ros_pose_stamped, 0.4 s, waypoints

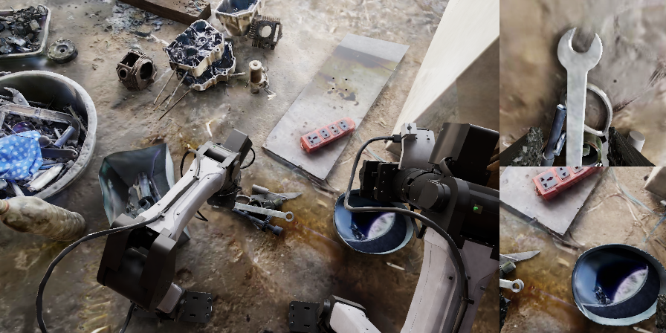R 280 -243 324, 51 1 -86, 1 -100 0, 94. L 282 90 84, 0 -1 -100, 99 -13 0, 42. Camera 48 15 865, 39 2 -92, 8 -100 1
right_pose: {position: {x: 0.2803, y: -0.2430, z: 0.3241}, orientation: {x: -0.965, y: -0.005, z: -0.262, w: 0.003}}
right_gripper: {position: 0.0940}
left_pose: {position: {x: 0.2824, y: 0.0897, z: 0.0839}, orientation: {x: 0.750, y: 0.661, z: -0.002, w: 0.004}}
left_gripper: {position: 0.0423}

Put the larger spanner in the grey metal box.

right_pose: {position: {x: 0.2802, y: -0.2429, z: 0.3243}, orientation: {x: -0.965, y: -0.005, z: -0.262, w: 0.004}}
left_pose: {position: {x: 0.2819, y: 0.0904, z: 0.0197}, orientation: {x: 0.750, y: 0.661, z: -0.003, w: -0.005}}
left_gripper: {position: 0.0422}
